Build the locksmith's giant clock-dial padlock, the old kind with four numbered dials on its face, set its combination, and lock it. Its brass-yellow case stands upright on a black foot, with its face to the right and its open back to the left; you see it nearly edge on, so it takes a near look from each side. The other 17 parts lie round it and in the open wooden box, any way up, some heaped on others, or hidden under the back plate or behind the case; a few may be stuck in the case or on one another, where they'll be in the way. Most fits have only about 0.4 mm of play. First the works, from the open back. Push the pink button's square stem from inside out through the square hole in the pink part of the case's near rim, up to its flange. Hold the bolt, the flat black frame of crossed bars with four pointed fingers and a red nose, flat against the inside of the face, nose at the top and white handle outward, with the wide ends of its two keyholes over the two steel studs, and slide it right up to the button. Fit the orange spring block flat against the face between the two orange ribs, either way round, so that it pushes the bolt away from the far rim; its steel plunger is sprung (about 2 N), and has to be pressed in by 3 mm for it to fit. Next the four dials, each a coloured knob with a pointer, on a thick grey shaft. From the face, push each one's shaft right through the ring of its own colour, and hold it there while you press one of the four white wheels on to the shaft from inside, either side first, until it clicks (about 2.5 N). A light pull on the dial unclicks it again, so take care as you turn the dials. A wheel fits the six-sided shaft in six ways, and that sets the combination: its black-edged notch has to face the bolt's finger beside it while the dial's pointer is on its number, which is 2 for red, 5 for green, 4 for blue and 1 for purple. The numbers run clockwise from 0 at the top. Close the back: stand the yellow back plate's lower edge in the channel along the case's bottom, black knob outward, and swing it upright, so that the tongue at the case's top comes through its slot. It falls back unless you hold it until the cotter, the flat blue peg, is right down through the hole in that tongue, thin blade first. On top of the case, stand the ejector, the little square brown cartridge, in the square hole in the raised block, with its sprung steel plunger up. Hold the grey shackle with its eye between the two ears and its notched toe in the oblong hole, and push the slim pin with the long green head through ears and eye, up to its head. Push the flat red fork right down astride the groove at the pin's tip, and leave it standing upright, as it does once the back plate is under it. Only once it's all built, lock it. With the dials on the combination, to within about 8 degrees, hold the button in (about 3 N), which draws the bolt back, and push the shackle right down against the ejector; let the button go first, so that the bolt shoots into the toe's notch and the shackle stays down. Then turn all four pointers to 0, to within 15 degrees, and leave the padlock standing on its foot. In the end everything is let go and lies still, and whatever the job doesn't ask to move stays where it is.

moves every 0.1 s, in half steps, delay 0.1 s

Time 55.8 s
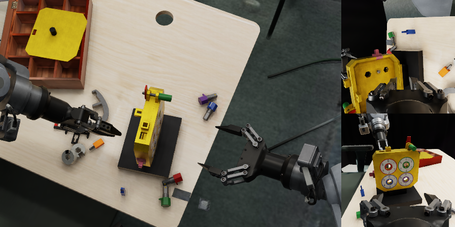C567 R520730326417536542545500589090e596705206 L472738334571569490433572519028e373635281

L495500522512502534500
L495498524511500532500
L495500520511502532500
L495502520512502534500
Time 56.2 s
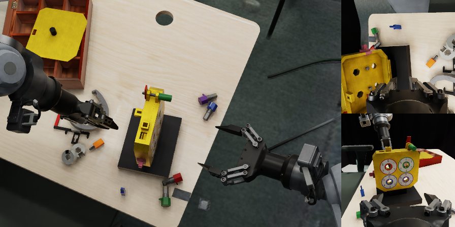C567 R520730326417536542545500589090e596705206 L469739338554584496419553523028e373634282

L495502520510502534500
L495502520510502534500
L495502524512502534500
L497504522511502532500
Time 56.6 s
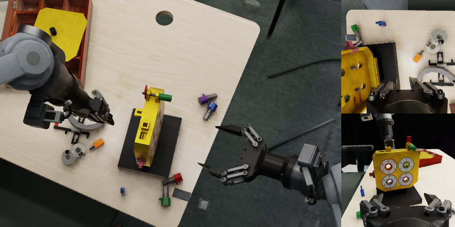C567 R520730326417536542545500589090e596705206 L466741342530595502408529527028e377636287

L497504520511502530500
L499502512507500520500
L500504510507500518500
L493506514507500522500
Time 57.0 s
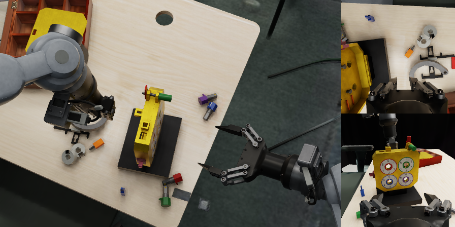C567 R520730326417536542545500589090e596705206 L463742346509599509404506528028e382638295

L498506510505502522500
L500504508505500512500
L500506508502500508500
L494506508502500510500e517494519
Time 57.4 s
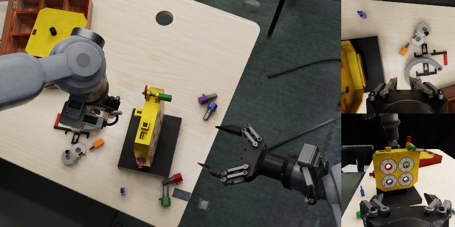C567 R520730326417536542545500589090e596705206 L463743347499599512404496529028e386640300

L496508510504500510500e519492521
L494506510504498510500
L494506508502498510500
L498504506
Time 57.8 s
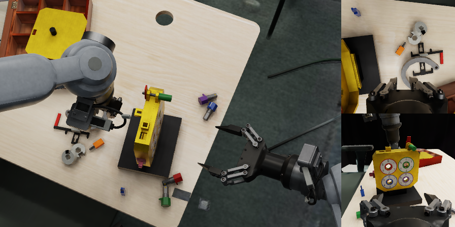C567 R520730326417536542545500589090e596705206 L462745349492599514405488529028e389639303

L498506506
L498508506
L498510504
L498510502
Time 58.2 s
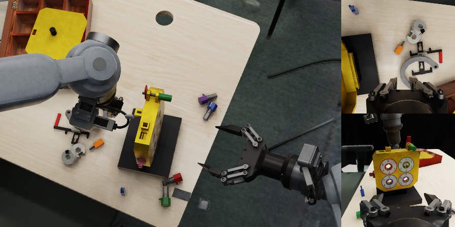C567 R520730326417536542545500589090e596705206 L462746349490599514405487529028e391639304

L498510502
L500512504e506490506
L500512504e506488508
L496508506
